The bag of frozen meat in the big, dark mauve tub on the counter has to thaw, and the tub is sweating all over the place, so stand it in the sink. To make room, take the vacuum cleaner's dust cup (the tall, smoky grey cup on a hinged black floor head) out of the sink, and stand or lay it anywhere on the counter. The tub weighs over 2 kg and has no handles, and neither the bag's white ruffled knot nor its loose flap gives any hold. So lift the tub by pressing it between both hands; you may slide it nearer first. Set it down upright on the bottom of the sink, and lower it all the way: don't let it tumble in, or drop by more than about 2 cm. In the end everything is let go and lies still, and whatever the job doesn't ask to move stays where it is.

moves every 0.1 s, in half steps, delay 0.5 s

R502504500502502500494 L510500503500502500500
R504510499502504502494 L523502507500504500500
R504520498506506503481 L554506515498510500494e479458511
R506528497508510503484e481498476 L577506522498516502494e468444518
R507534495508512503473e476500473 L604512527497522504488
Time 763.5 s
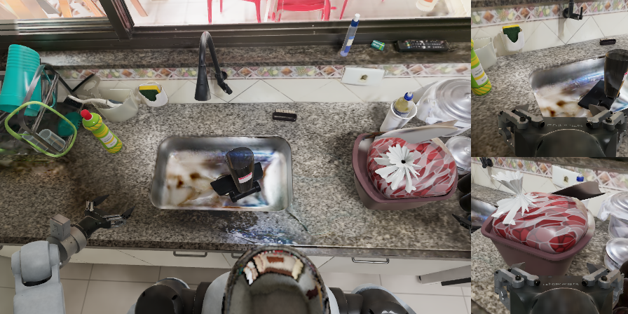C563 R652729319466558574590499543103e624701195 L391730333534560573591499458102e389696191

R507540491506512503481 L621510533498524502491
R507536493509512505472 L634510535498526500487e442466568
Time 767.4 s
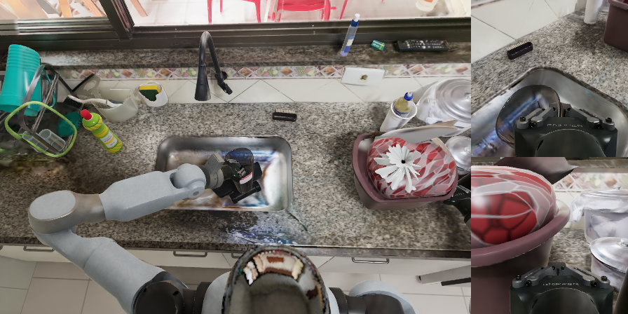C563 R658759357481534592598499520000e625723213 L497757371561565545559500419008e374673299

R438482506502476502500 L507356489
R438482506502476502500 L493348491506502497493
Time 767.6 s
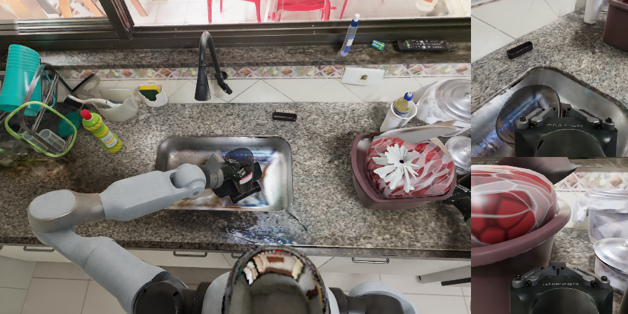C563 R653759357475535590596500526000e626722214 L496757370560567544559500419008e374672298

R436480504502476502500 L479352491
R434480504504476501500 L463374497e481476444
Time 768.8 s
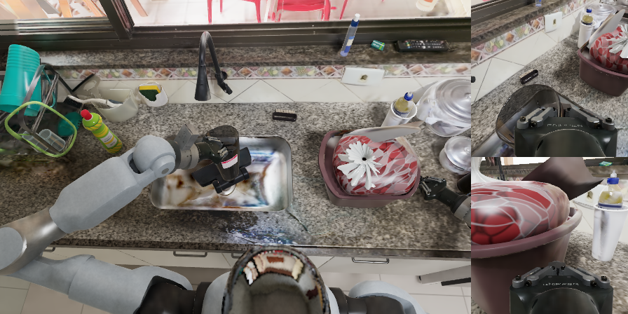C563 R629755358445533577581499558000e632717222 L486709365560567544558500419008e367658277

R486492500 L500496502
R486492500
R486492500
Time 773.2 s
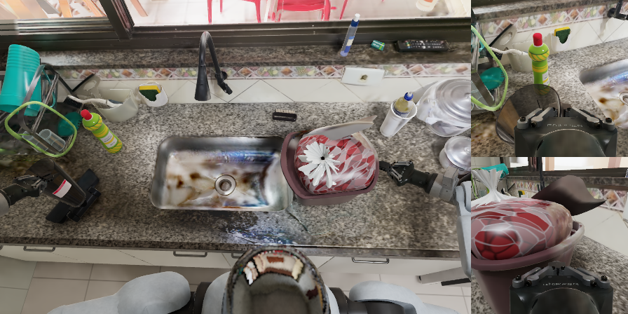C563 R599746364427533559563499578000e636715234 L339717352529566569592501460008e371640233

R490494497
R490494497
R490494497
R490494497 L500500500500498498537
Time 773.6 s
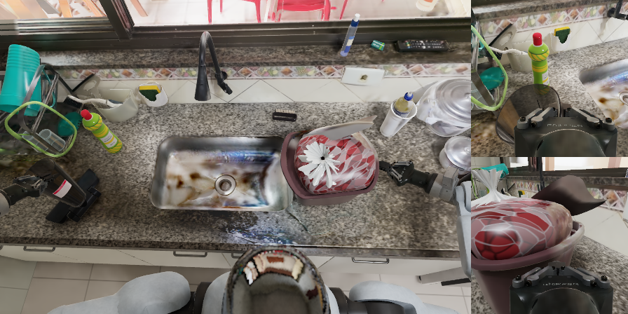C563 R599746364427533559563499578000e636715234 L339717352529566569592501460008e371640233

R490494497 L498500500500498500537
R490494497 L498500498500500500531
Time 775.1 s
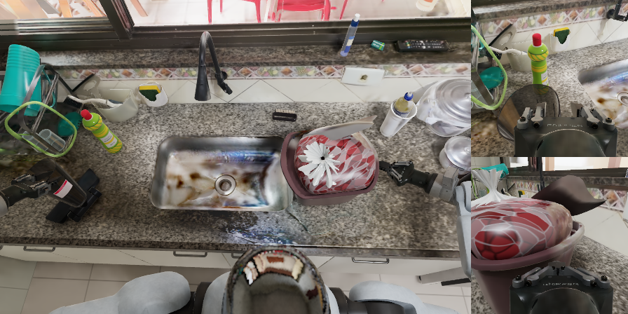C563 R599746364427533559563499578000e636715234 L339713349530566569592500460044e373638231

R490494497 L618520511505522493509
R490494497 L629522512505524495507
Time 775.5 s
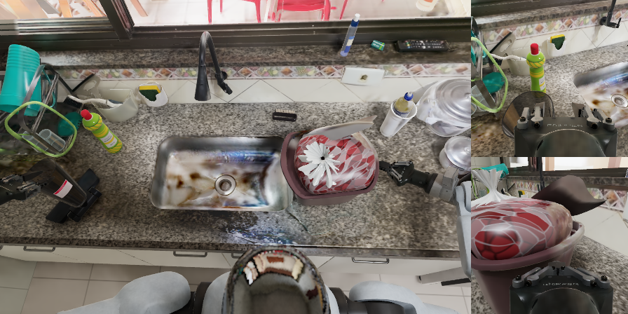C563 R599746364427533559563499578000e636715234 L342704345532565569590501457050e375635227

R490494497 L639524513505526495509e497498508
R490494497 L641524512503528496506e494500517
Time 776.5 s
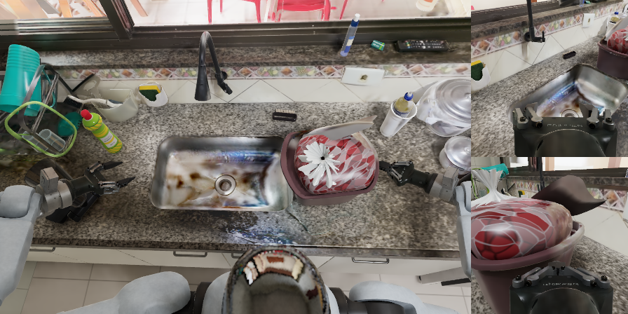C563 R599746364427533559563499578000e636715234 L406715352564555554565499424075e373639229

R490494497 L634528507503524494505
R490494497 L632530509501522492500
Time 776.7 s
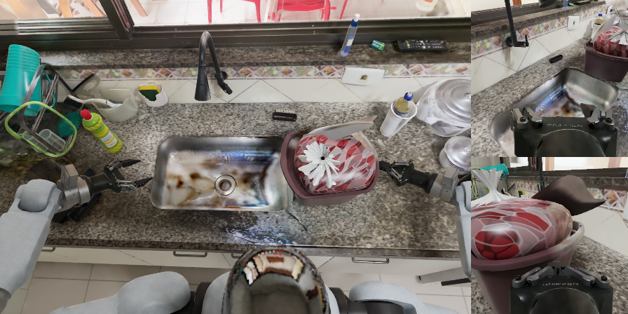C563 R599746364427533559563499578000e636715234 L420718353570553548557499418080e370642234

R490494497 L630530510501520492500
R490494497 L630530510503518492500e488622576
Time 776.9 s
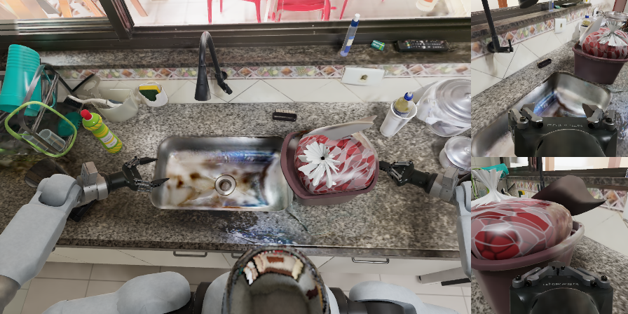C563 R599746364427533559563499578000e636715234 L433721354575550543550500413085e367646239

R490494497 L630530510503518492500
R490494497 L630530510501518492500
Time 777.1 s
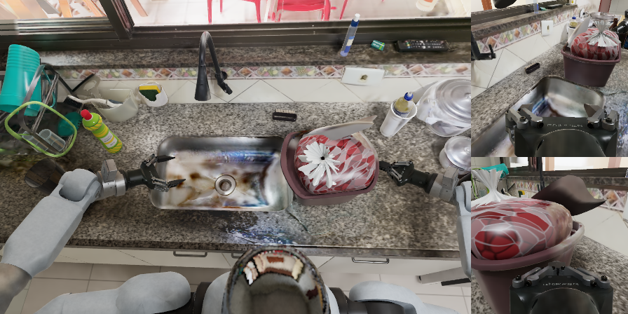C563 R599746364427533559563499578000e636715234 L446724355579549537542500409090e364654246

R490494497 L627528512501518492500
R490494497 L625532516503516492500e558668579
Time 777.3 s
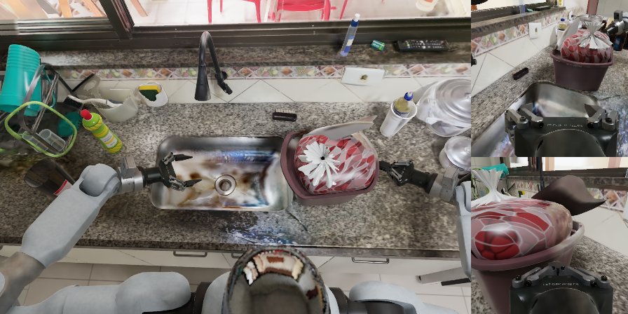C563 R599746364427533559563499578000e636715234 L459727356583547531536500407090e362665253

R490494497 L623536515501516492500e574658575
R490494497 L621534515499516490500
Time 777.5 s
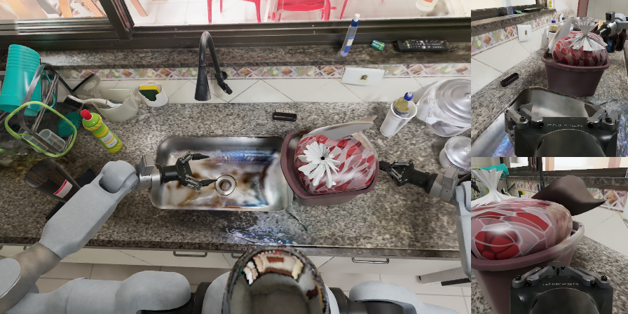C563 R599746364427533559563499578000e636715234 L473732357586544526529500404090e362679262

R490494497 L601530515501514494505
R490494497 L586528513501512496505
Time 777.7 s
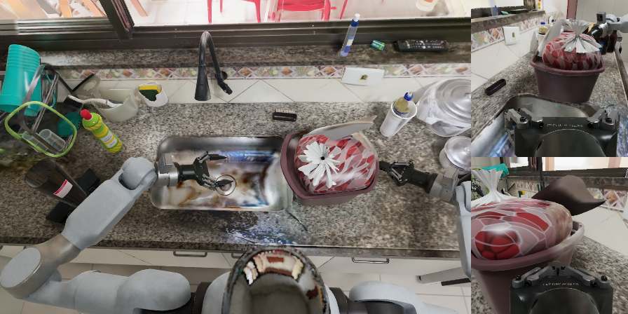C563 R599746364427533559563499578000e636715234 L486734358588542521523500403090e365695270

R490494497 L556522511500508498500
R490494497 L537514507
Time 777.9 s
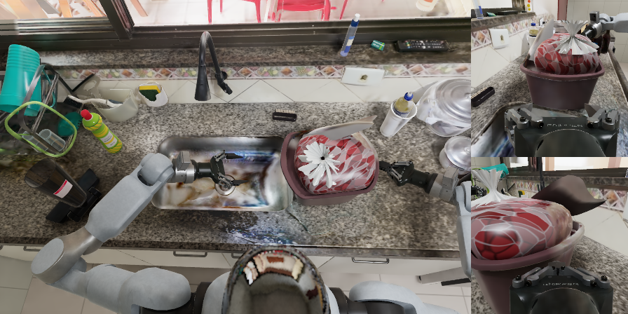C563 R599746364427533559563499578000e636715234 L499739358591540515516500401090e372709278

R490494497 L513508506
R490494497 L504504501
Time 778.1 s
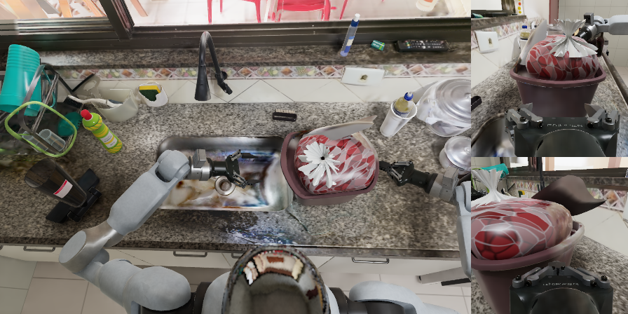C563 R599746364427533559563499578000e636715234 L511741359592537510511500401091e379719285

R490494497 L499502504
R490494497 L499502504
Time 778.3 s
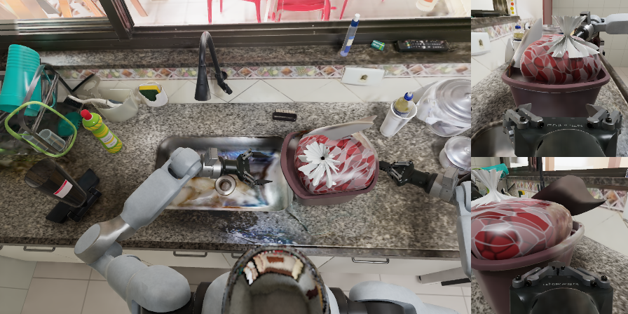C563 R599746364427533559563499578000e636715234 L518743360593536507507500400094e384723290

R490494497
R490494497
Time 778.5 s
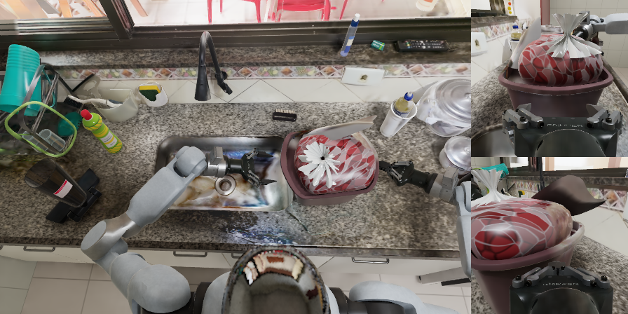C563 R599746364427533559563499578000e636715234 L519744360593536506507500400094e385724291

R490494497
R490494497
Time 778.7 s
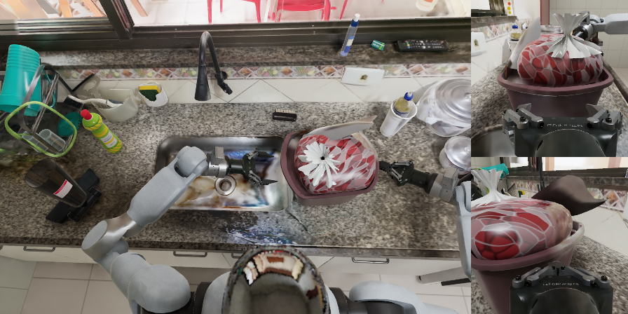C563 R599746364427533559563499578000e636715234 L519744361593536506507500400094e386724291

R490494497 L508502501500502498500
R490494497 L516504502
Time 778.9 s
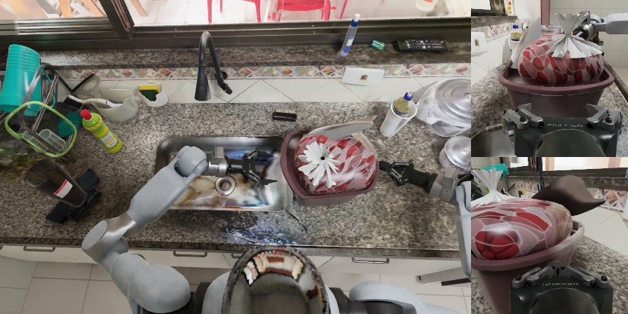C563 R599746364427533559563499578000e636715234 L519744361593536507507500400094e386724291

R490492497 L527508503
R489492495 L535508504
R489492495 L536508501
R489490493 L534506502
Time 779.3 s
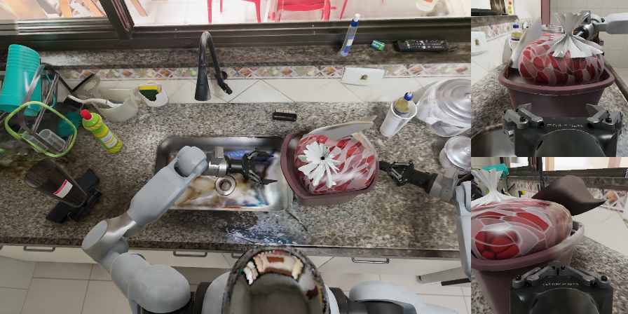C563 R599746364427533559563499578000e636715234 L520744361593536506507500400094e386725292

R491488493500496502500 L526498501502502498500
R491486491500494502500 L520488497
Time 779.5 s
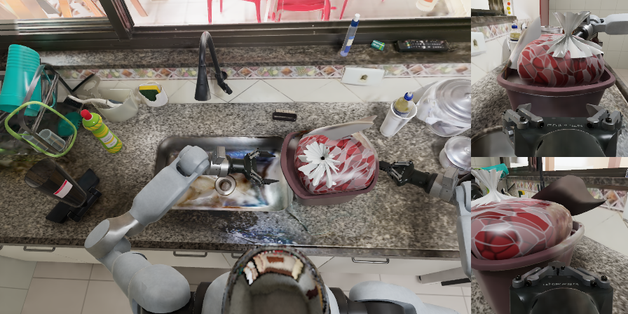C563 R599746364427533559563499578000e636715234 L522745361593536506506500400094e388726293

R487478492502494504500 L515476494501502496500
R481472494502494504500 L519464490501504494500
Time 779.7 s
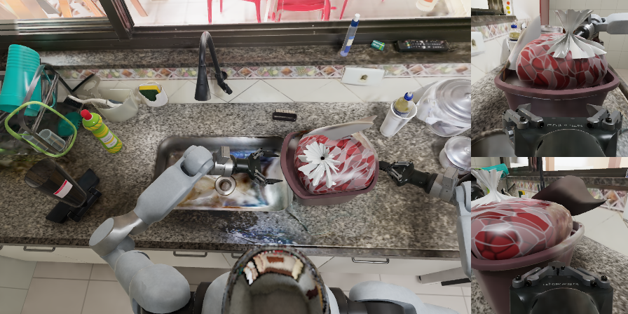C563 R599746364427533559563499578000e636715234 L526746361593535506506500400095e390727294

R482460498504496503500 L519450488503504492500
R482448502506496503500 L519436490505504491500
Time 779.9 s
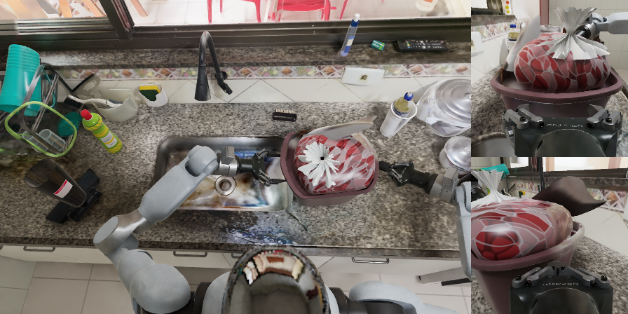C563 R599746364426533559562499578000e636714234 L529746362593536506506500400095e392728296

R478440501506494503500 L515430488505506491500
R474440499506494503500 L511426489505506491500
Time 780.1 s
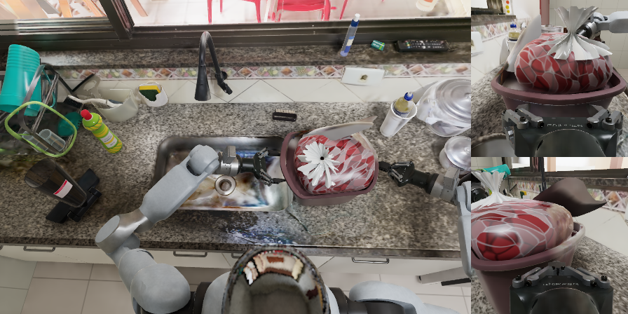C563 R599745363426533558562500579000e636714234 L529746363593536506507500400096e392728296

R469442498506494501500 L506430487505506491500
R467442496504494503500e508482497 L504432485505504491500
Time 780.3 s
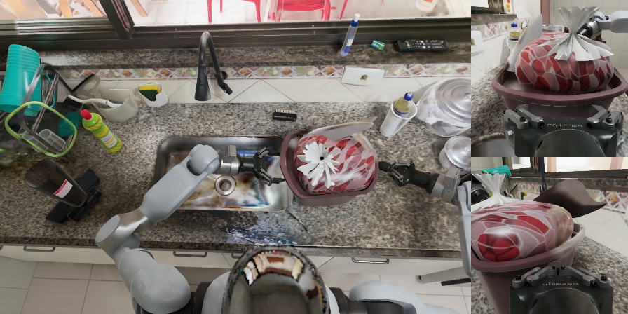C563 R599744363426533558562500579000e636714233 L529746363593536506507500400096e392728296

R467450496504494503500 L502440486503504492500
R469458496504494501500 L504444485503506492500e489478507
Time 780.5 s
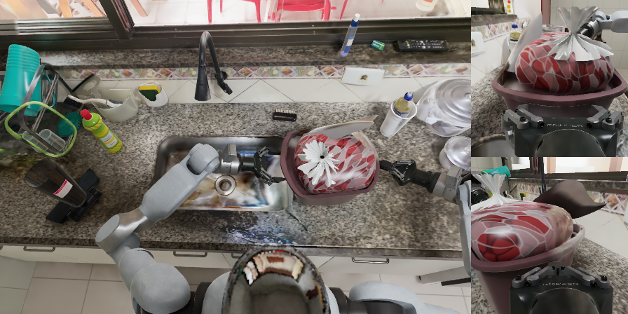C563 R599741363426532559562500579000e637713233 L529743363593536507507500400097e392728297

R473468495504496503500 L508454487505506491500e491482509
R477472497504496503500 L514460486505506493500
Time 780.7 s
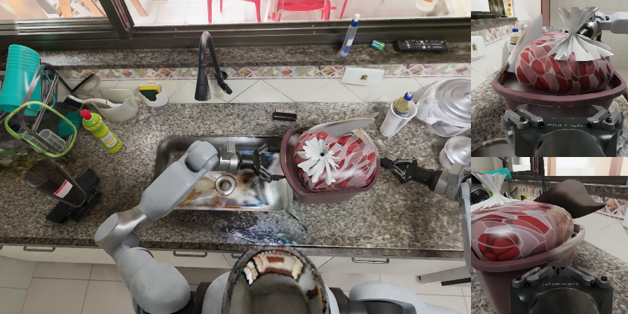C563 R598738364426532559562499579000e637712233 L528740363593536507507500400097e392727297

R481476496504496503500 L516466484503504494500
R481478494504494503500 L516466484503504492500
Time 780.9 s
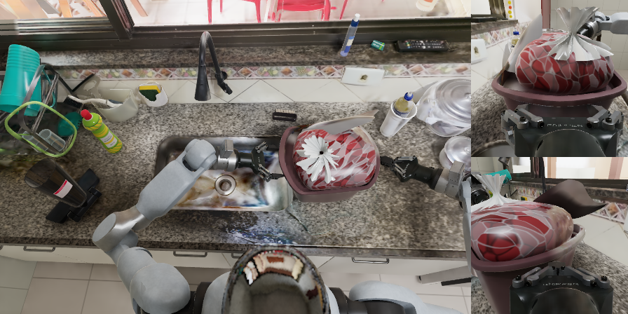C563 R597735364426532558561499579000e638711233 L527737363593536507507500400097e391725297

R479478495504494503500 L516466484505506491500
R479478495504494503500 L516464486505506491500
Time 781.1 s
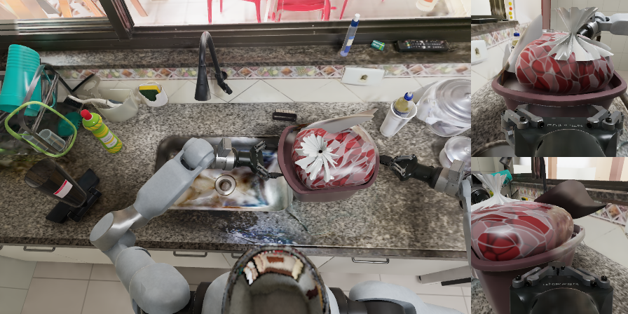C563 R596734364426532558561499579000e638710233 L526735363593536507507500400097e390724298

R481476494504494503500 L516464486505506491500
R481476496504494503500 L516464486503506492500
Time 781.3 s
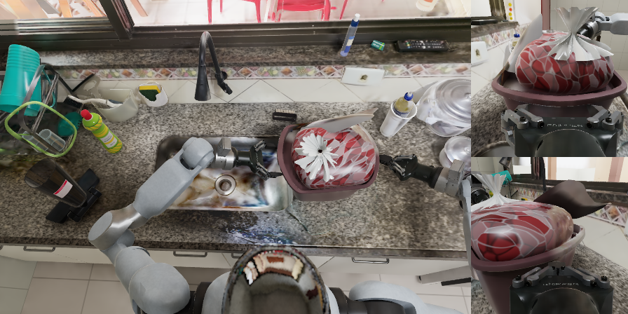C563 R596734364426532559562499579000e638710233 L526735363593536507507500400097e389723298

R477478495502494504500 L510466487503506492500
R473480493502494504500 L504466487503506492500
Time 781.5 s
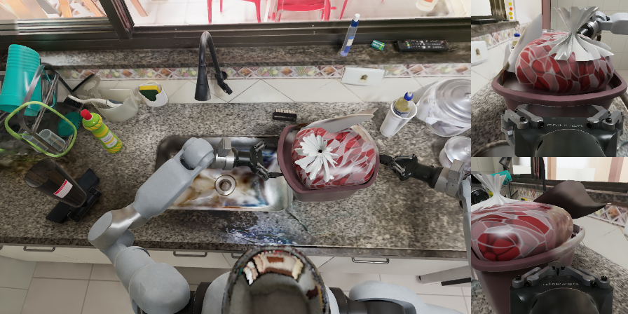C563 R596734364426532559562499579000e638710233 L526736363593536507507500400097e389723298

R459478495504494503500 L491466489505506491500
R447476499504494501500 L481466492503506492500
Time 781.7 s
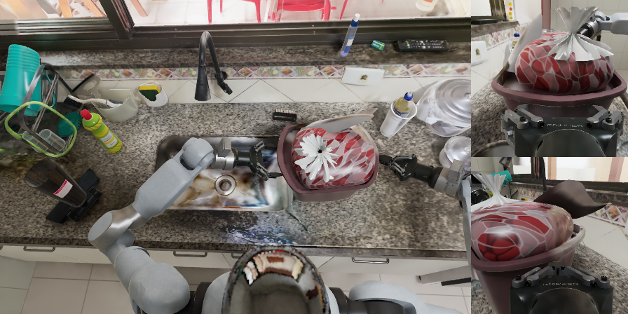C563 R596734364426532559562499579000e638710233 L526736363593536507507500400097e389723298

R434478500504492503500 L465468496503506494500
R424476502504492503500 L458468499503506494500
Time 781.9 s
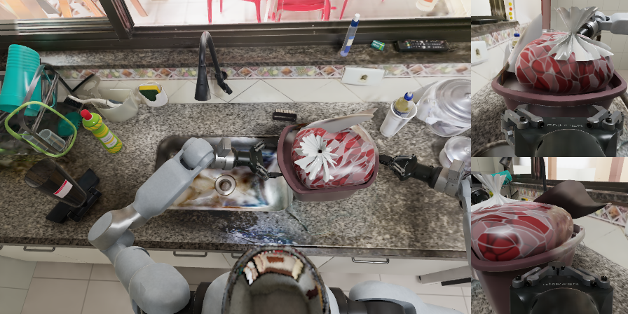C563 R596734364425532558561499579000e638710233 L526736363593536507507500400097e389723298

R415476501504492503500 L450468502503506492500
R411474499504490503500 L446470503503504492500
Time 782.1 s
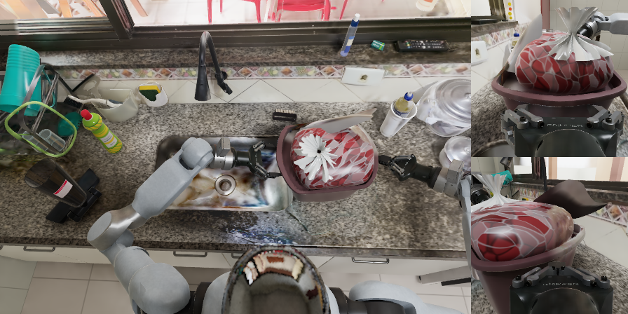C563 R594734364425532558561499579000e638711233 L524736363593536506506500400097e388722297

R409474499504490503500 L444470503503504494500
R409474499506490503500 L444470505503506494500
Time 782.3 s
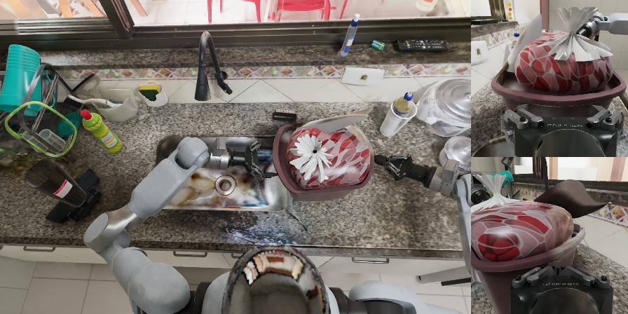C563 R590734364425532557561500580000e638711233 L519736364593536505506500400097e386721296

R407474498506490503500 L444470507503506492500
R407474498504490503500 L444470507503506492500
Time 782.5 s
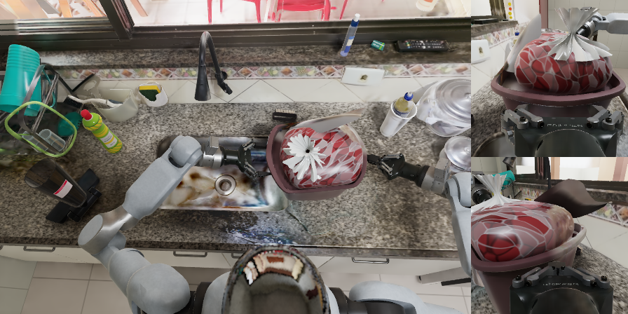C563 R583734365424532557560500580000e637712234 L513735365593536505505500400097e383719294

R407474496504490503500 L446470505503504494500
R407472496504490503500 L446470505503504494500
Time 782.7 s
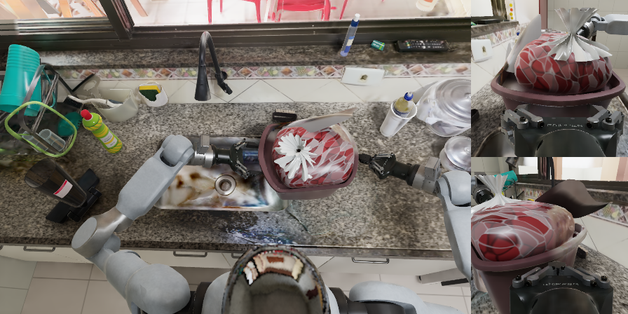C563 R577734366423532556559500581000e637713236 L506736366593536504505500400097e381716291

R407472496504488501500 L446472507503506496500e495496491
R405472496504488501500 L447472509503506496500e497498494
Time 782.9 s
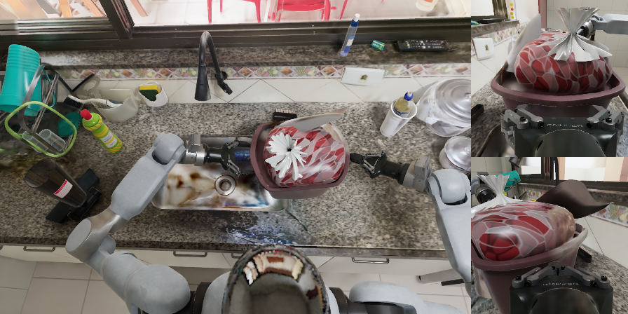C563 R570734366423532555558500582000e636715238 L499736367593536503503500400097e378714290

R405472496502490502500 L447474509504504498500
R404472494502490500500 L446476507504504498500
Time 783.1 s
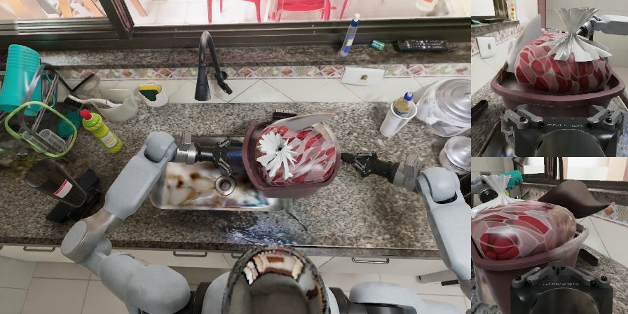C563 R563734367422532554557500582000e636717240 L492736368593536503503500400097e377712288

R402470492504488499500 L447474509506506497500
R402468492504488501500 L447472509506506497500
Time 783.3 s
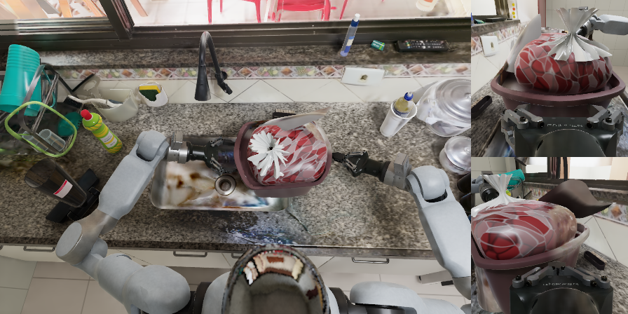C563 R556734368421534552555500583000e635719243 L485736369593537502502500400097e376711287

R402474492502488502500 L447478509504506498500
R402480492502488502500e489508554 L449484509504506499500
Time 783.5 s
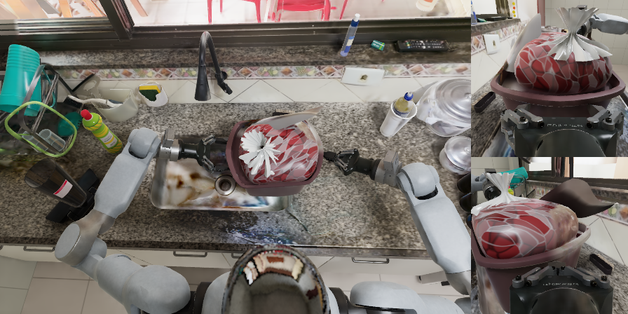C563 R549734369421535551554500584000e633721247 L478736370592538501502499400097e375710286

R406490492502488502500e490502552 L453496510504506499500
R410498487502486500500 L459504507504506498500
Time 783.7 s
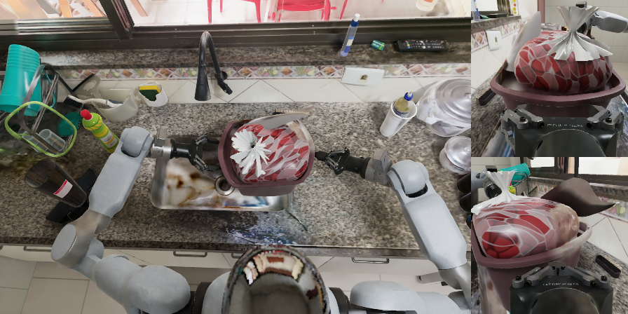C563 R542734369421537549553500585000e632724251 L471736372592539501501500400097e374709286

R414510489502486498500 L467520506502504500500e499486510
R421516494500488500500 L472526506502504500500e499484508
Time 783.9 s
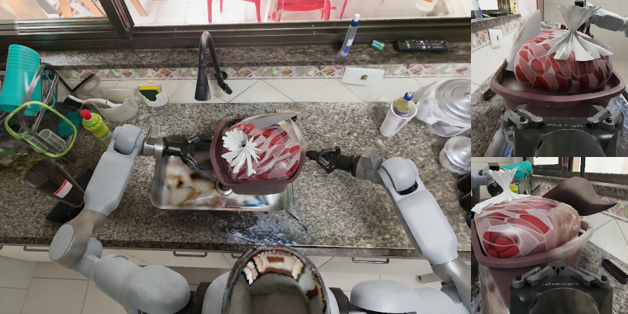C563 R535735370421539548552500586000e630726256 L464737373591541500500500400097e374708286

R431526495500488500500e485502540 L482530502504504499500
R439532494500488500500e491496537 L492532501504504498500
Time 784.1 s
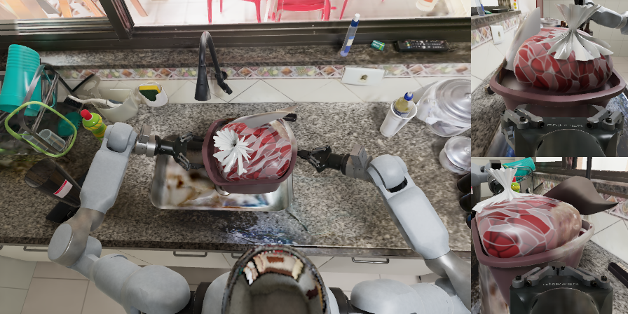C563 R528736371421540546550500586000e629727260 L458738374590543500499501400097e373707287

R447536493500488500500 L500540498504504498500
R451538494500488500500 L506546499502504498500
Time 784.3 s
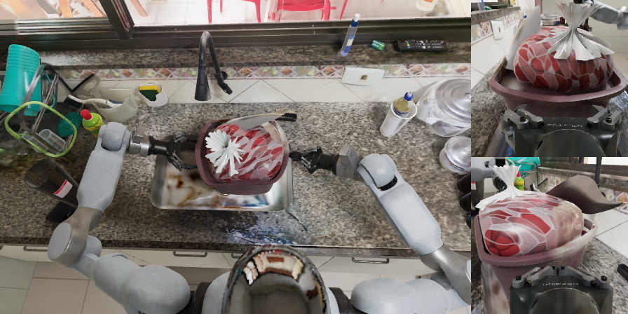C563 R522740370421544543548499588000e627728264 L452743375589545499499500400097e373706287

R451536494500488502500 L508546499502506498500
R449536496502490502500 L508544501502506498500e510506517
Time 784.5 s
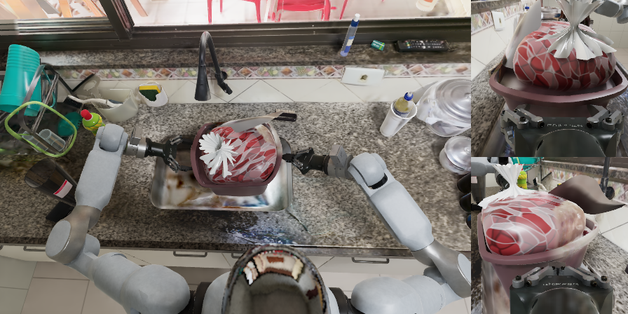C563 R517745371421546541546499589000e626729268 L447748376588547500500501400098e373705287

R449536496502490502500 L510546501504504498500e510504517
R453536496502490502500e483506526 L514544502504504498500
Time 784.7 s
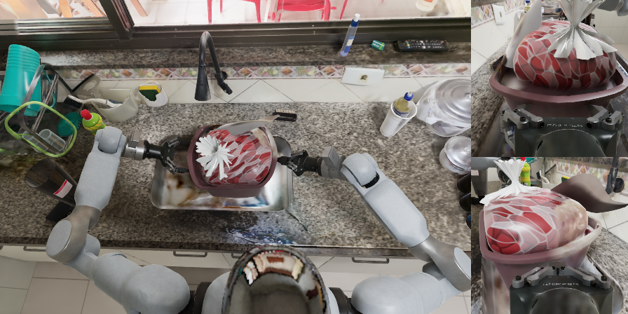C563 R514752371422549539544499590000e625729270 L444754376587549500500501400098e374706288

R459532497503492506500e486506518 L525538505503504494500
R463530497503494508500 L529540502503504492500
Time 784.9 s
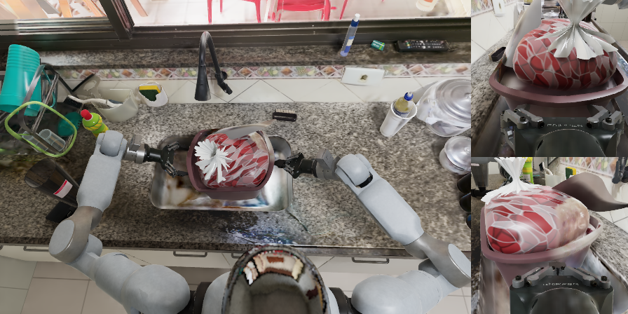C563 R512759371422551536542500591000e623730272 L442761376586551500500501400098e374707289

R465518496503496508500 L531530502503504492500
R465510494503496508500 L532520500503504492500
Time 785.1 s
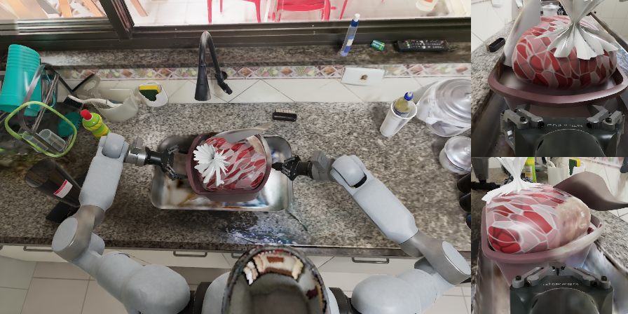C563 R510766371422553534540499592000e621731274 L440769376585553500499500400098e375708290

R467500494505494509500 L533510502503504492500e510502517
R469502494503494508500 L532510500501506494500e510498519
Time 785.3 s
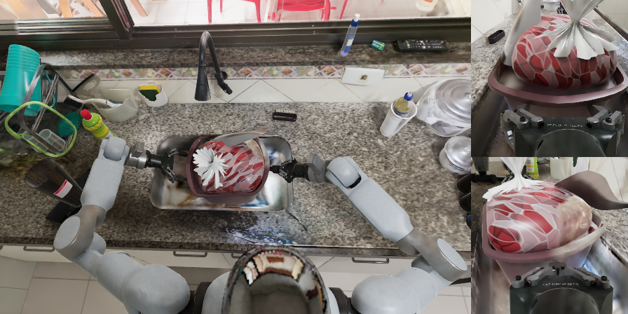C563 R509772371423554533539499592000e621732275 L439775376584554500499501400098e376709291

R473502491501496506500 L530502498501506494500
R473498491501496506500 L528498500503504494500
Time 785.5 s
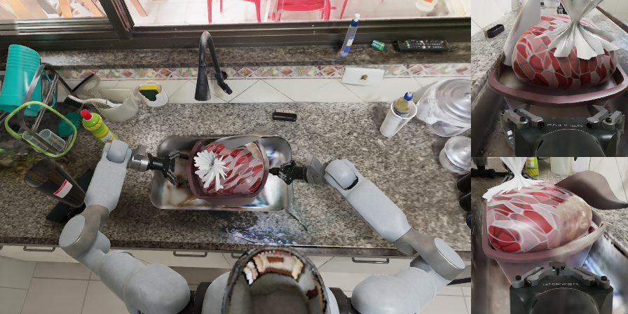C563 R509778371423555533539500592000e620733275 L439781376585553500500500400098e378711292

R473486493503496508500 L528490500503504494500
R473484491503496506500 L530486498503504492500
